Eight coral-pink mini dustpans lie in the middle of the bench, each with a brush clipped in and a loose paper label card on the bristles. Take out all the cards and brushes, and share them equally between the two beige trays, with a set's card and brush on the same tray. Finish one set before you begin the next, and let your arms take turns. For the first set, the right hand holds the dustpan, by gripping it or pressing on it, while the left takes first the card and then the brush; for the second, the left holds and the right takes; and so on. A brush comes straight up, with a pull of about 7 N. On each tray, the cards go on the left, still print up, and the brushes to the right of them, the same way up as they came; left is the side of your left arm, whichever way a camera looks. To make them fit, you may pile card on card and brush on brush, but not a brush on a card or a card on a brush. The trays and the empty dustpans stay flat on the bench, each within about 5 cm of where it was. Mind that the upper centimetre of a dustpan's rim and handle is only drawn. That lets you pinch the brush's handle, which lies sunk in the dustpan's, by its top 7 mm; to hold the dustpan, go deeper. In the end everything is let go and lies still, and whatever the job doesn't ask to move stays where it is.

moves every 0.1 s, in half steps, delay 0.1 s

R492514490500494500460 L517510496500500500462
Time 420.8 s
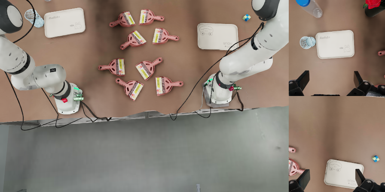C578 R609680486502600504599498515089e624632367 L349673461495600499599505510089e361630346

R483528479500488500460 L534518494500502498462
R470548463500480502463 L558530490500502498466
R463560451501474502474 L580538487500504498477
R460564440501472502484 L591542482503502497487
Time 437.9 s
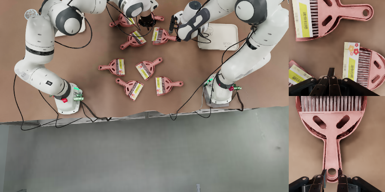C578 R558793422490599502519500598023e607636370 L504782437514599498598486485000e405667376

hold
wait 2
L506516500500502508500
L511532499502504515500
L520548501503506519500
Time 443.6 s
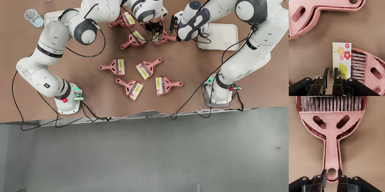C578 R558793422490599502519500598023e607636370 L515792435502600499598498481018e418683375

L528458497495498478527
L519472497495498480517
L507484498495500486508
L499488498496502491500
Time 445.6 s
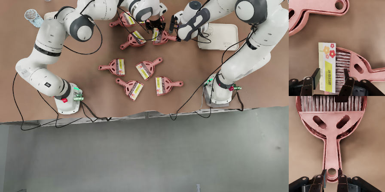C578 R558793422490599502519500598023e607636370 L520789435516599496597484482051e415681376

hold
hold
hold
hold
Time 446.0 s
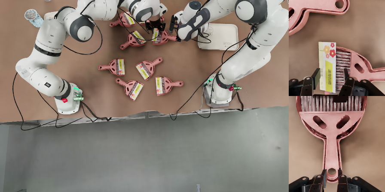C578 R558793422490599502519500598023e607636370 L520789434515599496597485482051e416680376

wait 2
R511502499 L496498499502500507500
R522502495 L491498496504500516500
R533502494 L488496491507500522500
R543502492 L487494493508498527500
R539500491 L494492499509498521500
R540498490 L496494507509498515500
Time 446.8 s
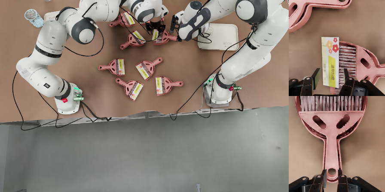C578 R560794423490599502518500598023e607635370 L518789431507600497598493481051e418680374

R538498487 L497498514507498512500
R539496485 L492502516506496510500
R533496486 L494502517506496508500
R533494486 L498504514504496507500
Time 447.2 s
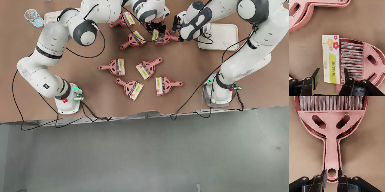C578 R564794422490599501518500598023e609635370 L517788431502600499598497480051e419680372

R532494488 L499504512505498505500
R532494488 L501504513505498505500
R530494489 L503506511
R525494490 L504508507
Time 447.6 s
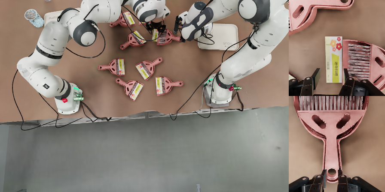C578 R566794421490599501518501598023e610635370 L516787432500600501598500481051e420680372

R519492490 L507510504
R517492492 L506510501
R515492491 L504506499
R514492493
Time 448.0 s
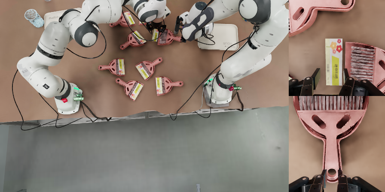C578 R567794421490599501518501598023e610634369 L517788433499600502598501481051e420682372

R512492495 L502496499
R507492498 L500494498
R502494499 L500496498
hold
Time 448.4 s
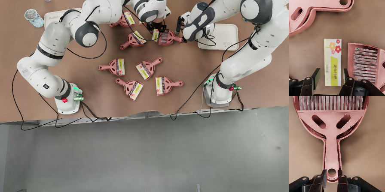C578 R569794420490599501519501598023e611634368 L518788433500600501598500482051e421683372

L496500499
L496500499
R498504501 L496500499
R498504501
R500504502
R500504502
R500504502
R500504502
R498504501 L496514499
R500504502 L494524500498500501500
R500504502 L495530503
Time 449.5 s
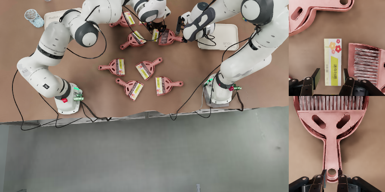C578 R569793420490599502519500598023e611633367 L517789433500600501598501482051e420683372

R498504501 L497532503
L501530504
L505526505
L508518508
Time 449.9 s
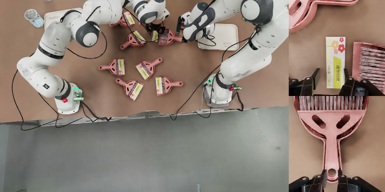C578 R569793420490599502519500598023e611633368 L515793432498600499598502482051e420684373

L512516509
L514516512
L514514512
L515514514
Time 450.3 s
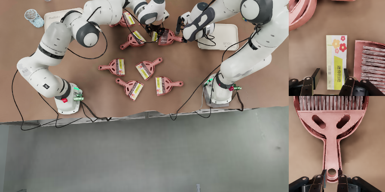C578 R568793420489599502519500598023e611634368 L515795431497600499598502482051e421685373

L517512515
L517510515503500495500
L515510514503500495500
L515510514
L515510514
L515510514
L514510512
L510510509
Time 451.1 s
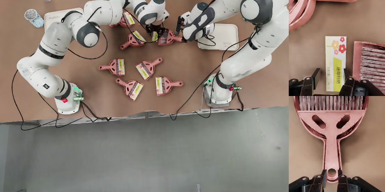C578 R568793420489599502519500598023e611634368 L516795432498600499598501482051e421686373

L507510506
L503508503
L502506500
L502506500
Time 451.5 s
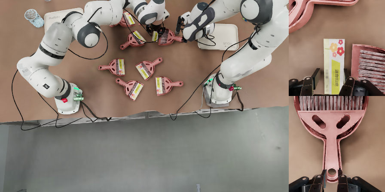C578 R569794420489599502519500598023e611634368 L517796433500600500598500483051e421687373

L500506500
L500506500
L500506498
L500506498
L500506498
L500506498
L500506498
L500506498
L500506498498500500488
L500506498498500500488
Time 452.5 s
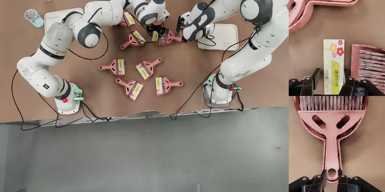C578 R568794420489599502519500598023e611634368 L517796433499600500598501482048e421687373

L500506498498500500491
L498502491
R504498501 L498502491
R504498501 L498504491
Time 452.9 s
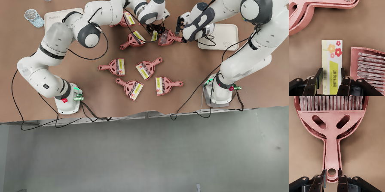C578 R568794420489599502519500598023e611634368 L517795434500600501598501482040e421687373

R504498501 L498502491
R504498501 L498502491
R504498501 L498504491
L498504491
L498504491
L498504491
L498504491
L498504491
L498504491
L498504491
L498504491
L498504491
L498504491
L498504491
L498504491
L498504491
L498504491
L498504491
L498504491
L498494491
L498486491
L498478491
L498468491
L498460491
L498452491
L498448491
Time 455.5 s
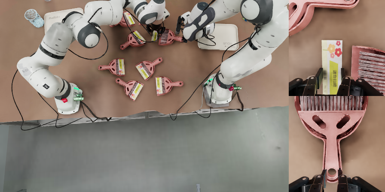C578 R569793420490599502519500598023e611634368 L517795434500600501598500482039e421687373

L496446491
L495450488
L493454486
L492458483
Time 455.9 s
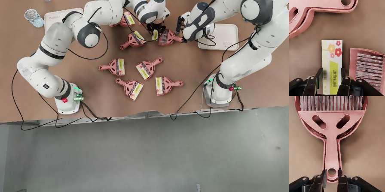C578 R569793420490599502519500598023e611634368 L518794435501600502598500482039e421687373

L490460483
L490460483
L487462484
L486472484
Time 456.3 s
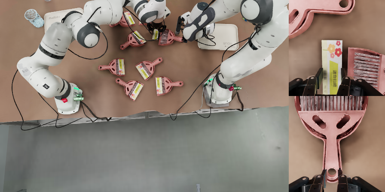C578 R569793420490599502519500598023e611634368 L518790435501600502598500482039e421685373

L485486486
L488498491
L491506496
L496508499
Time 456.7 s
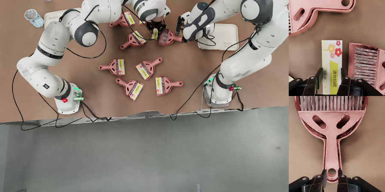C578 R569793420490599502519500598023e611634368 L516788433499600500598500482039e420682372

L502506500
L506502501
L508500502
L507498504
